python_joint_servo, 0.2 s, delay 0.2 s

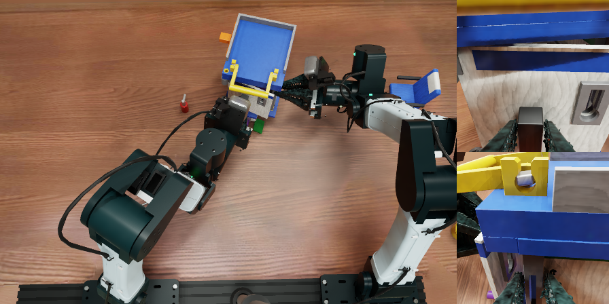R joints 1 116 63 13 -75 -40, 420 -82 142, 18 97 -17, 98 -19 1, 12. L joints -34 113 35 69 -8 0, 401 5 122, 89 -44 -15, -44 -90 -2, 16. Camera 18 46 899, 33 -1 -95, -3 -100 0
right.servo_j([0.026, 2.021, 1.103, 0.227, -1.315, -0.692])
right.gripper.move(0.012)
left.servo_j([-0.588, 1.975, 0.606, 1.208, -0.136, -0.001])
left.gripper.move(0.016)

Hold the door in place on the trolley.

right.gripper.move(0.000)
left.servo_j([-0.586, 1.965, 0.611, 1.185, -0.120, -0.021])
left.gripper.move(0.000)
